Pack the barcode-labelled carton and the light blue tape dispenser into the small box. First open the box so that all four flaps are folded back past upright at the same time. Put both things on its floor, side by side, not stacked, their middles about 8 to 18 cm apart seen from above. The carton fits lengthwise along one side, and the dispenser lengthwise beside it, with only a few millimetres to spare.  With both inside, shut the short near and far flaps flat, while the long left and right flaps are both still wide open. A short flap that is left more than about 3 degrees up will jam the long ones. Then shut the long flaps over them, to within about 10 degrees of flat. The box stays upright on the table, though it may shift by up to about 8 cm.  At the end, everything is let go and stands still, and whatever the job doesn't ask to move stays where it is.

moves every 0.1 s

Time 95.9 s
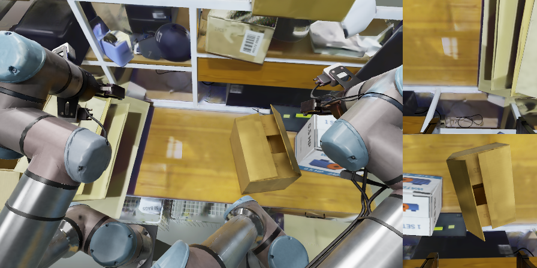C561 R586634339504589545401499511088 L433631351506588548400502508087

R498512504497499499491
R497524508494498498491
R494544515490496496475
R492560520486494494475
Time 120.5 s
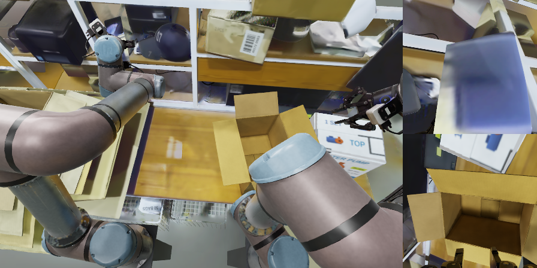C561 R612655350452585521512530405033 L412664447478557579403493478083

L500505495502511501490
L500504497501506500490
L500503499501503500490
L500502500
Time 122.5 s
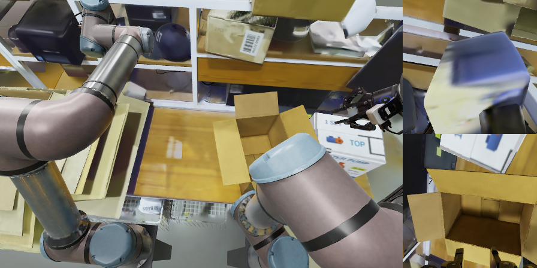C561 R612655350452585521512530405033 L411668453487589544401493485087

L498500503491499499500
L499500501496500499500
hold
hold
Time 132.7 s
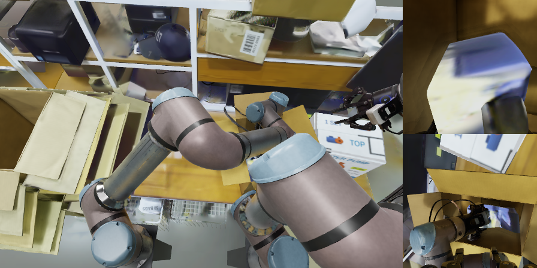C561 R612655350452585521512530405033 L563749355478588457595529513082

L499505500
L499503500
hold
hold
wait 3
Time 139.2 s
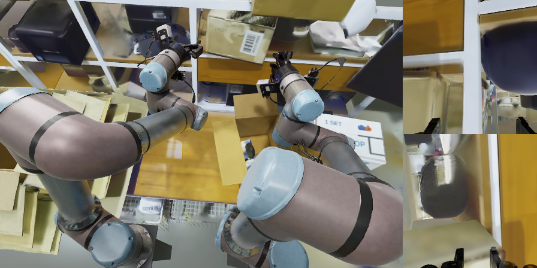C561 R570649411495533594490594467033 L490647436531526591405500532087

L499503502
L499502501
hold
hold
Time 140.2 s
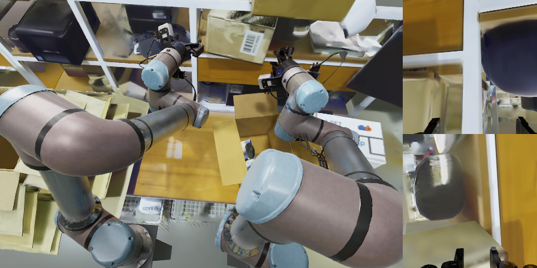C561 R571648414493540591487590459033 L491648439531526591405500532087

R503491529480497509500 L512499529
R503492530483498507500 L512500531
R503494530488499505500 L511500530
R503497530493499503500 L511500529
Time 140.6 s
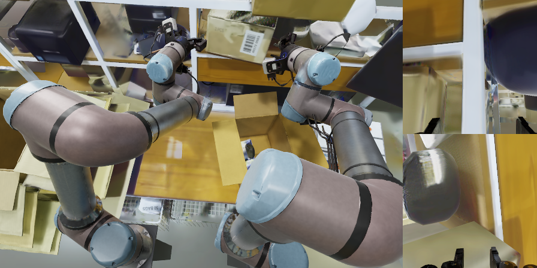C561 R571646420488552585482583447033 L493648445531526591405500532087

R500499525496500501500 L511500521
R496500520 L512500513
R491500515 L513500505
R488500511 L513500500
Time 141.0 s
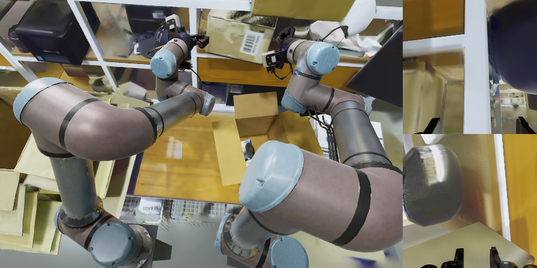C561 R571646426488554583482581444033 L496648450531526591405500532087

R490501507 L511500499
R493501504 L508500499
R495501503 L506500499
R496500502 L505500499
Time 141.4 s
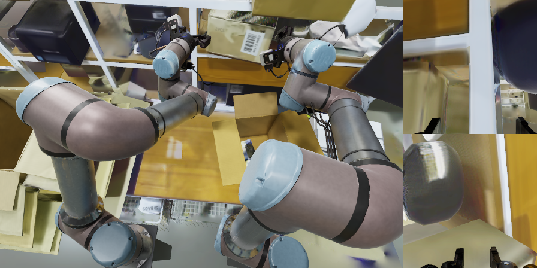C561 R570646427489555583482581444033 L497648450530526592405500531087

R496500501 L505499499
R496500501 L505499499
R496501500 L505500499
R496501500 L505500499
R496501500 L505500499
R496501500 L505500499
R497501500 L505499499
R496501500 L505499499
R496501500 L505500499
R498500504500495501500 L504499493500498500500
R500500507500492501500 L503499488500494500500
R502500511500488501500 L502499482500491500500
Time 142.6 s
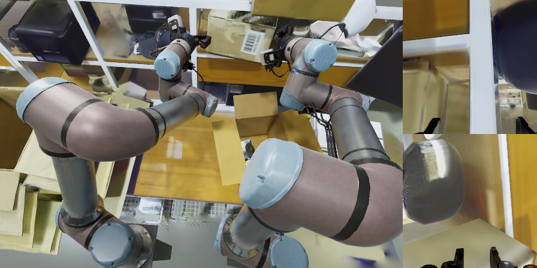C561 R570646428487555583483581444033 L497648449528526592404500529087

R503500514500486501500 L502499478500488500500
R503500515500484500500 L503499475500487500500
R503500516500484500500 L503498474501486500500
R502500516500483500500 L504498474501485500500
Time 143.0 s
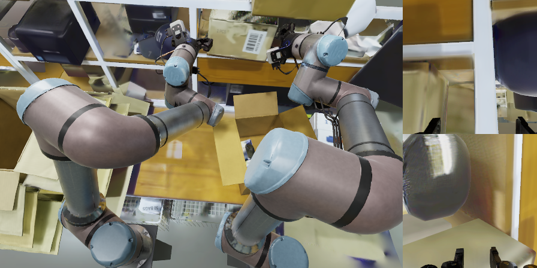C561 R571646431477555580490581442033 L497648444517526595402500518087

R502500516500483501500 L505498474501485500500
R501500516500483501500 L505498474500485500500
R500500516500483501500 L506498474500486499500
R499500512500487501500 L506498480500490499500
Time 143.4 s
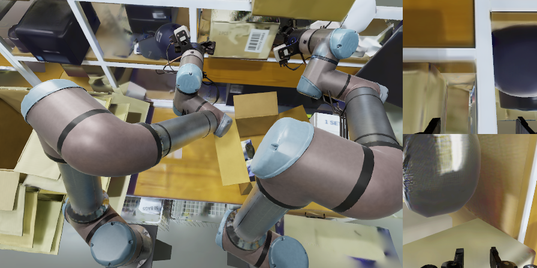C561 R573646435468555577497581441033 L497648439506526596400499506087

R498499509500491501500 L506498486500493499500
R497500505500495501500 L505498491500497499500
R496500503 L505498495
R496500501 L505498497
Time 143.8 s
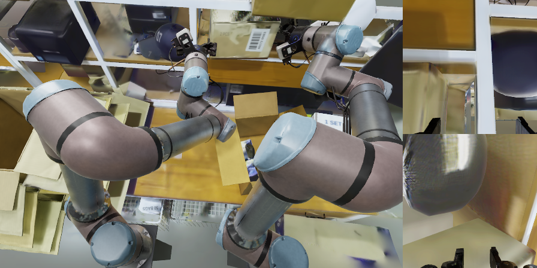C561 R573646437463555575500581441033 L497648436500526597400500500087

R496500500 L505498498
R496500500 L505499498
R496500500 L505499498
R496500500 L505499498
R496500500 L505499498
R496500500 L505498498
R496500500 L505498498
R496500500 L504498498
R496500500 L504498498
R496500500 L504499498
R499500500 L499499498500501501500
R502500500 L493499498501502501500
R503501502 L494499497502506507491
R504501503 L496498496503510512491
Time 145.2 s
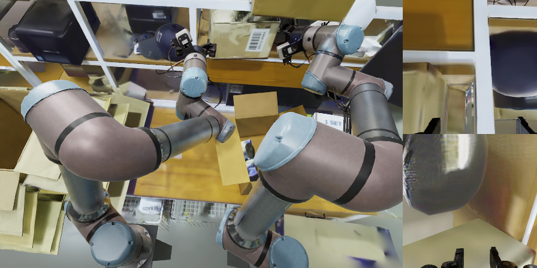C561 R573646437462555574500581441033 L496648436501526597400498502087

R504501503 L499498495505517521477
R503501502 L503497493507522528477
R502501502 L505497491508527534471
L507497490509529537472
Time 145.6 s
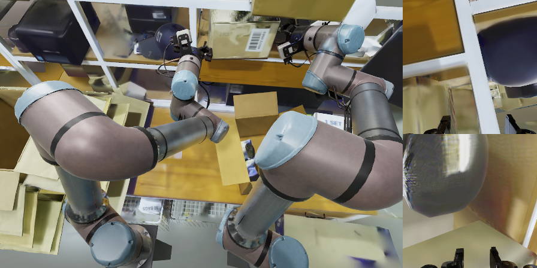C561 R574646437462555574500581441033 L497648434512523596404477518065

L508497490510531539471
L509498490510532540474
L512498493511532541482
L514498496511532541484
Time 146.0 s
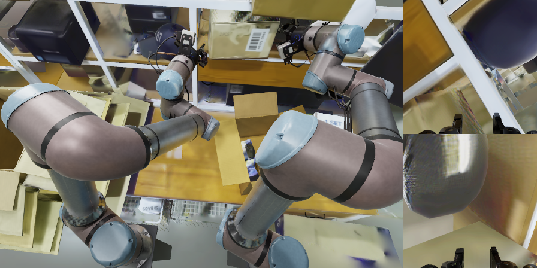C561 R574646438462555574500581441033 L499648432530524593425445538038

L516498500511532541493
L518498503510532541495
L518497507510532540500
L518498511510532540500
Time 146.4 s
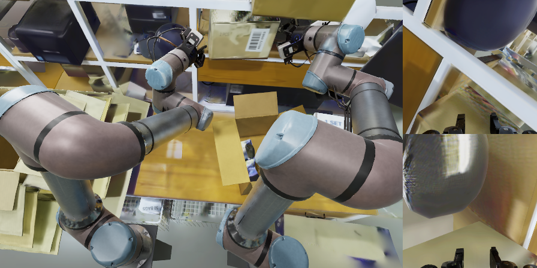C561 R574646438462555574500581441033 L503648433544530585460422548032

L515498512509529536500
L513498513508525532500
R498500499 L513500510505518522500
R497500499 L514499507504512514500
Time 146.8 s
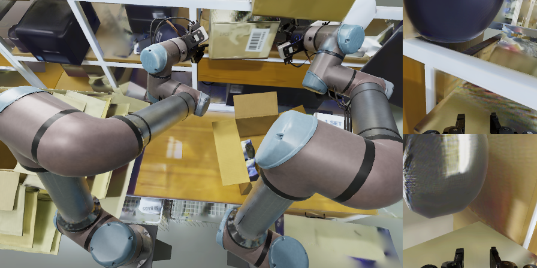C561 R574646438462555574500581441033 L506648436552537577491413548032

R495500499 L514500504502507508500
R492500500 L514500502501503504500
R493500500 L511500501
R494500500 L508500500
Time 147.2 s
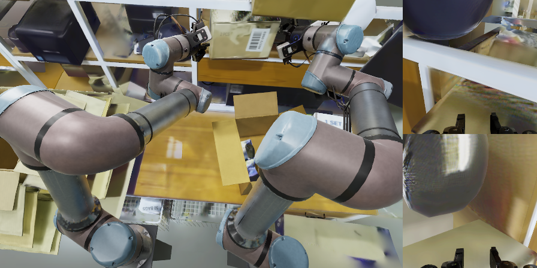C561 R573646438462555574500581441033 L509648437553540575499412547032

R495500500 L506500500
R496500499 L505500499
R496500499 L505500499
R496500499 L504500499
R496500499 L504500499
R496500499 L504500499
R496500500 L504500499
R496500500 L504500498
R496500500 L504500498
R496500500 L504500498
R496500500 L504500498
R496497496 L504497494
R496495492 L504494490
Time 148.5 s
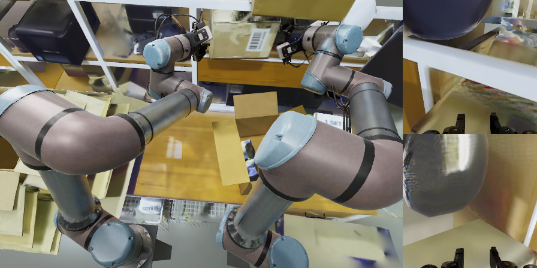C561 R573646438462555575500581441033 L509648437553540575500412547032

R496495478 L505495477
R496495465 L505495464
R497497454 L505496453
R497498447 L505496445
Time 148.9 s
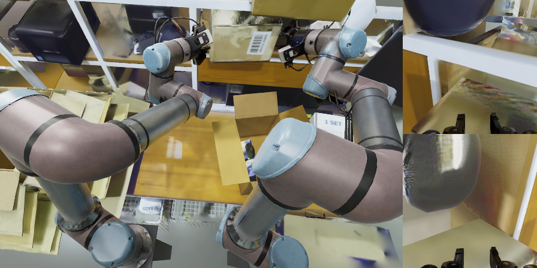C561 R573645432462555575500581441033 L510647432553540575500412547032

R498499437 L507498435
R499500429 L507498428
R502503423 L511502421
R505506419 L513505416
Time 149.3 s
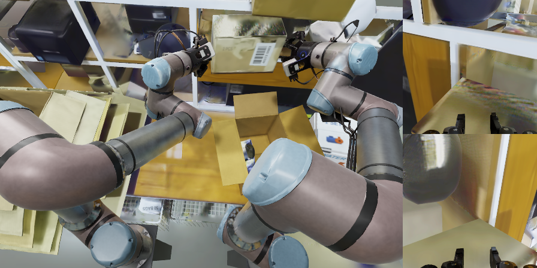C561 R575645415462555575500581441033 L511647414553540575500412547032

R513515421501498500500 L521513416500500499500
R520522425501497500500 L529521417500499499500
R530532434501495500500 L539532423500497498500
R537539441501494500500 L546540428501496498500
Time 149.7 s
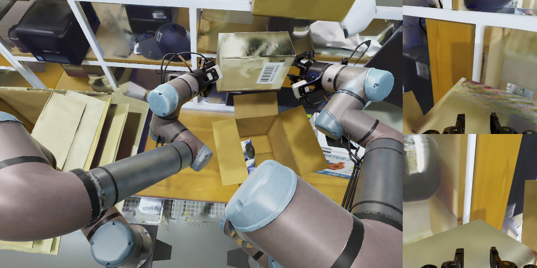C561 R581650397462555574502581441033 L517652395551540576499412547032

R543545448500493500500 L552546433501495498500
R546549453500493500500 L556550436501494498500
R546555458500493500500 L556555441500494498500
R544559461501493500500 L554559445500495498500
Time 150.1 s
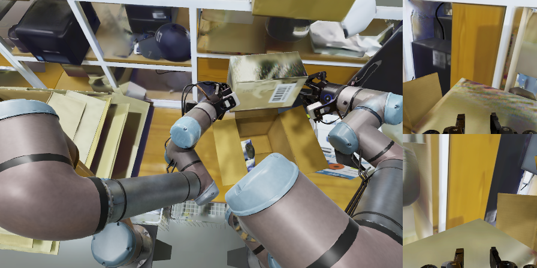C561 R591660386459556572506581441033 L527663382548539578496412547032

R537565468501494500500 L546564454500496498500
R530569474501495500500 L539568461500497498500
R519573482500497500500 L529572472
R511576488 L520574481
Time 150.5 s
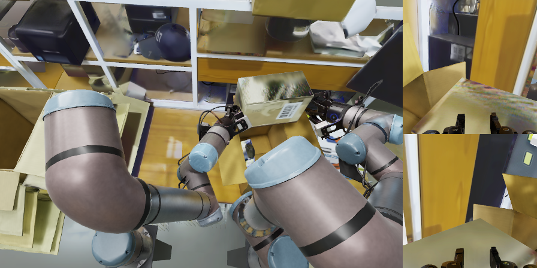C561 R601675379456555571509581442033 L537679372545539580493412547032

R504572493 L513570488
R500567496 L508565493
R498554497 L506551495
R497542498 L505539496
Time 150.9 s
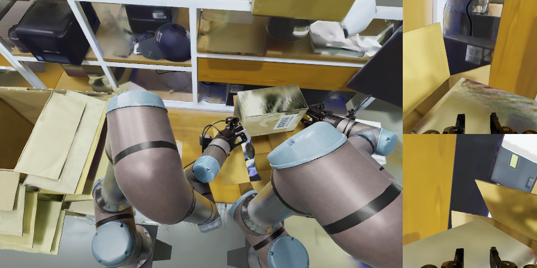C561 R603693378456556570510581442033 L540697370545539581492412546032

R496533499 L504529497
R496526499 L504523497
R496519499 L504516498
R496513499 L504510498
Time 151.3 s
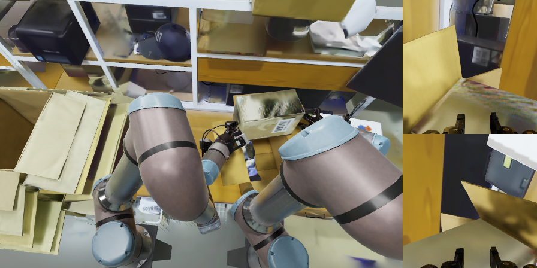C561 R603699378456556570510581442033 L539703370545539581492412546032

R496508499 L504505498
R496505499 L504502498
R496503499 L504500498
R496503499 L504499498
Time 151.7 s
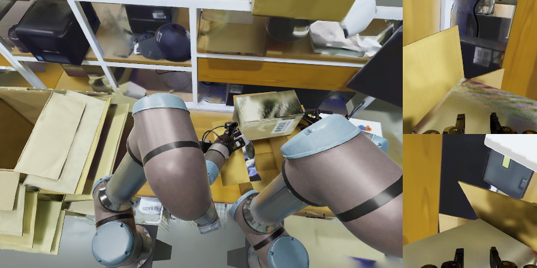C561 R602700377456556570510581442033 L539704370545539581492412546032

R496502499 L504499498
R496502499 L504499498
R496502500 L504499498
R496502500 L504499498
R497502500 L504499498
R496502500 L504499498
R496502499 L504499498
R496502499 L504499498
R496502499 L504499498
R502501500498499501500 L499498498498501499500
R507499501496499501500 L493497497495501499500
R510497502492500500500 L490494498492500499500
R513494503490501498500 L488491499489500499500
R512488504486503496500 L488486501484498500500
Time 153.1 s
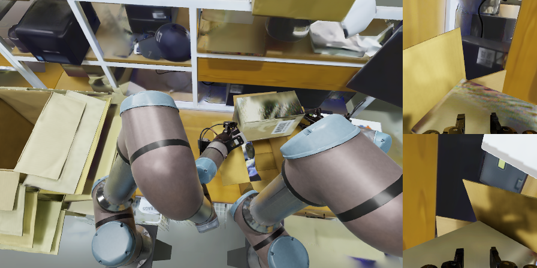C561 R604700378455559567510578438033 L538703369546543578492415552032

R510483505482504493500 L489482502479497500500
R508479505478505491500 L490478503475497501500
R507476506476506490500 L490474504472496501500
R506474506474507489500 L490472504470495502500
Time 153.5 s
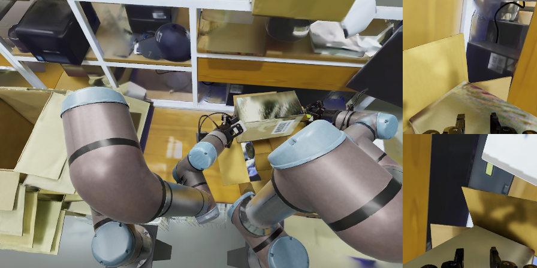C561 R606696379461571559512567427033 L536700370544555571491424565032

R506473506473507488500 L490471504469495503500
R504475505473507487500 L492472504469494505500
R502476505473506486500 L493473504470493507500
R500479505473505485500 L496475504472492511500
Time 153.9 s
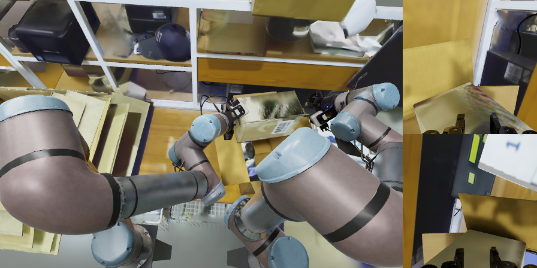C561 R607690380473587541513545412033 L534693371538575554490445583032

R498481505474505484500 L498477504474491515500
R496484505474504484500 L500480504476490518500
R494486505474504483500 L502482504478490520500
R493486505474504483500 L503483504479490522500
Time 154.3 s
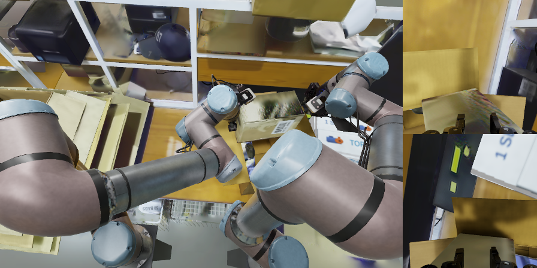C561 R607686382487597521514523404033 L534688373523589539490462592032

R493487505474504483500 L503485504480491522500
R493488505477503484500 L503486503482492521500
R494489505479503486500 L503488503484492519500
R492493503485502490500 L506491502488494514500
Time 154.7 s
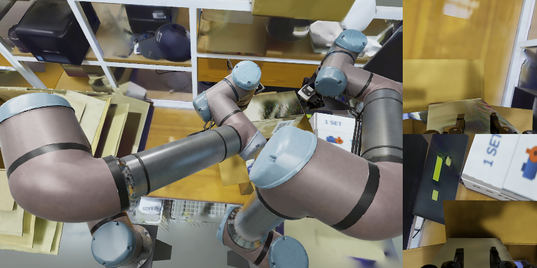C561 R605683383500600502513502401033 L535685374504597526488475596032

R489495501490501493500 L509494502492496509500
R487498500494500496500 L512496502496498505500
R486499499497500498500 L514498502498499502500
R489500499 L511499501
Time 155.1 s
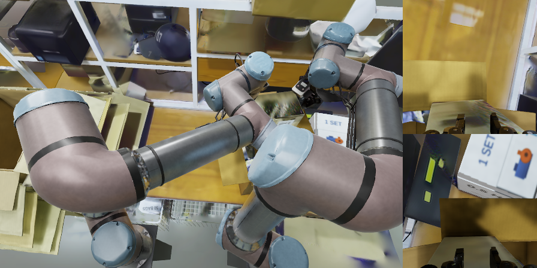C561 R602682383504600496512495401033 L537684374498598521487479597032

R492500500 L508499500
R494500500 L506499500
R495500500 L505499500
R495500500 L505499500
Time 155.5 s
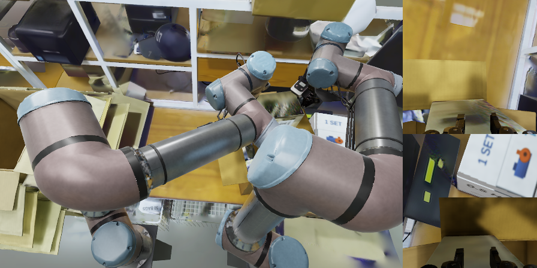C561 R602682383505600495512495401033 L538684374497598520487479597032

R495500500 L505499500
R495500499 L505499499
R495500499 L505499499
R495500499 L505499499
R495500500 L505499499
R495501500 L505499499
R495501500 L505499499
R495501500 L505499499
R495494499 L505492499
R495487499 L505485499
R496484491500504501500 L505482501500505499500
R497483483500509501500 L505479504501510499500
R497488465500520502500 L507482509501520499500
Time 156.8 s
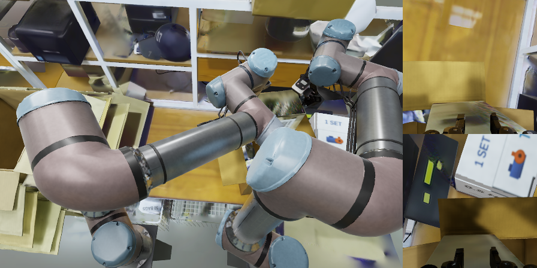C561 R602679381505600495509495401033 L538682375497598520490480597032

R497492450500529502500 L508485513501529499500
R494497437500536503500 L511489515500537500500
R492499430500541503500 L515491517500541500500
R488501427501543503500 L521493517500544500500
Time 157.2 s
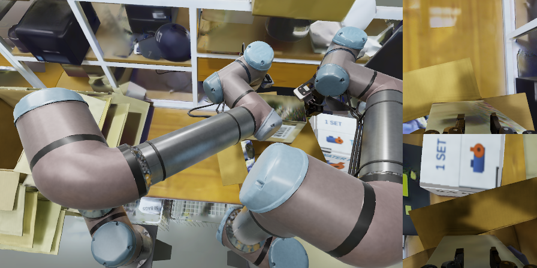C561 R602677367503600494482495402033 L539679378502598520517480596032

R485502426501545502500 L526495517500546500500
R482502429501545502500 L533496517500546499500
R480503432501546502500 L539497516500547499500
R478503438501546502500 L545498515500547499500
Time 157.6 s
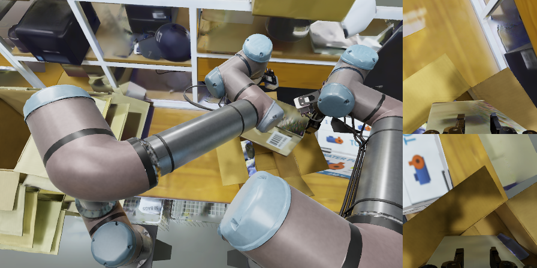C561 R600677350500600494447495416033 L544678383508598518552480583032

R477503442501546501500 L550499514500547499500
R475504448500546501500 L556501511500547499500
R474504452500546501500 L560501509499547499500
R475505459500546502500 L567503507499547500500
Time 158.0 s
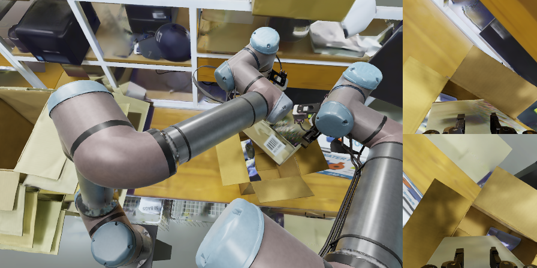C561 R595678336497600495419495442033 L556679388515598514579480557032

R477506466500546503500 L572505506498547501500
R481507474500543503500 L574507503498544502500
R485508481500540504500 L574508501498541503500
R490506489500529503500 L556507499498530502500
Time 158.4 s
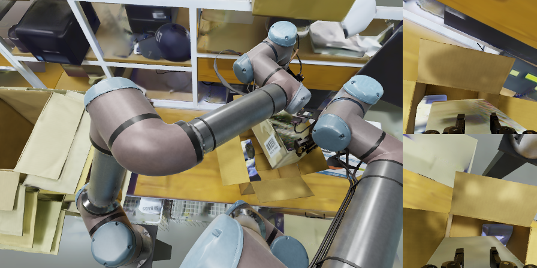C561 R590680328493600496404493474033 L573680390517598507595482525032

R494504494500520502500 L539505497498520501500
R496502498501511501500 L523503496499511501500
R498501500501506501500 L513502496499506500500
L507501496499503500500
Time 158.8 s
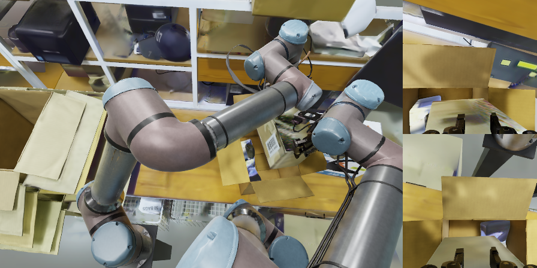C561 R589681327492600496401491487033 L579681390517598505598483514032

L505501496
L503501496
L503501496
R499500502 L503501496
R499499502 L503500496
R499499502 L503500496
R499499502 L502500496
R500499502 L502500496
R500499502 L502500496
R500499502 L502500496
R500499502 L502500496
R500499503 L502500495
R499499503 L502500495
R499510503 L504512494499502499500
R498521502501502499500 L505523494
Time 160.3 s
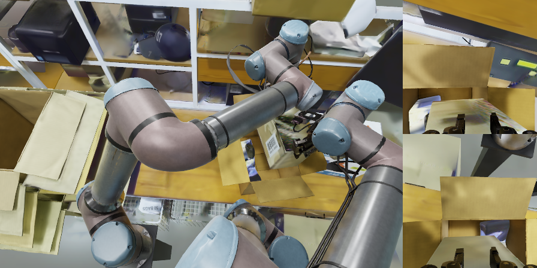C561 R589681327491600497401491488033 L580681390517598504598483513032

R498535502 L506536494500503498500
R498545502501502497500 L507546494499503498500
R498552502501502496500 L506554494499503497500
R499557502501501496500 L504558494499502496500
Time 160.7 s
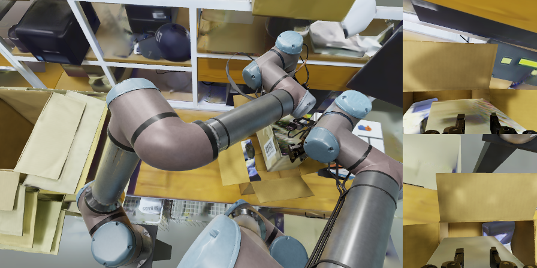C561 R588689327492600497401492489033 L581689390518598505598481511032

R499557502501501496500 L503559494499502496500
R499556502501500496500 L502558494499501497500
R499552502 L502555494
R499550502 L502552494
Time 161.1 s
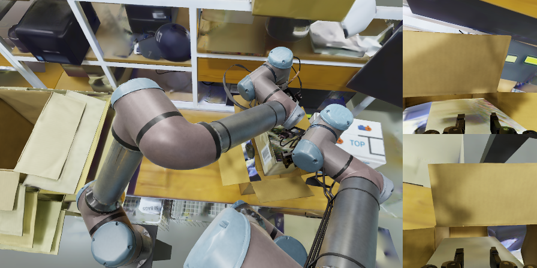C561 R588705327496600497401495490033 L581704390521598505597478510032

R500547502 L502550494
R500546503 L502549494
R500546503 L502549494
R500545503 L502548495
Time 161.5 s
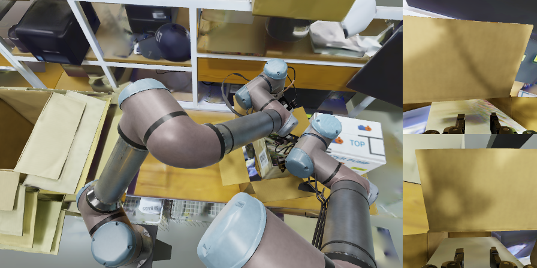C561 R588716327496600497401496490033 L581716390522598505597478510032

R500545503 L503548495
R500545503 L503548495
R500539503 L503542494
R500533503 L502536494
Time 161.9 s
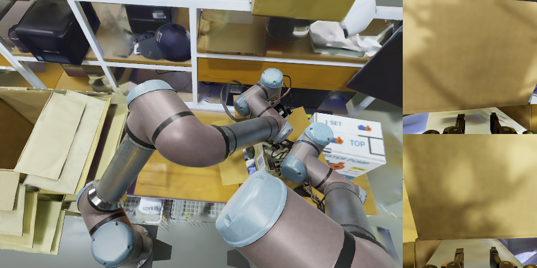C561 R588727327497600497401496490033 L581727390522598505597478510032

R500526502 L502529494
R500521502 L502525494
R500519502 L502522494
R501517503 L502520494
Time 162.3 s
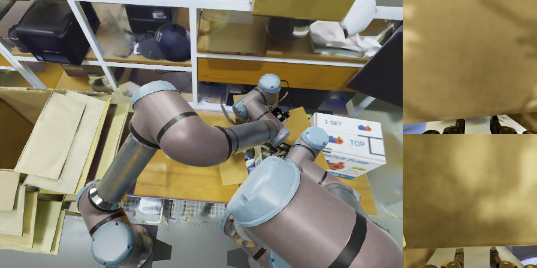C561 R588733327497600497401496490033 L581732390522598505597478510032

R501513503 L502515495
R501508503 L502511495
R501504503 L502507495
R501501503 L502505495
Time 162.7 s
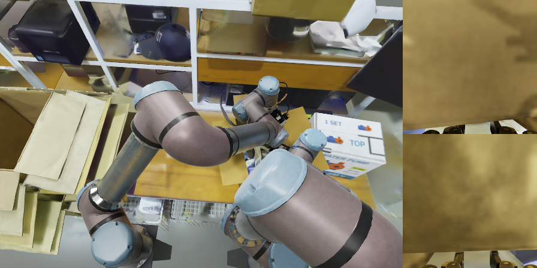C561 R588735327497600497401496490033 L581735390522597505597478510032

R500501502 L502504494
R500500502 L502503494
L502503494
L502503494
L502503494
L502503494
L502503494
R500500502 L502503494
R500500502 L502503494
R500500502 L502503494
R500500500 L501503498
R500500498 L501503501
R501490498 L498492501
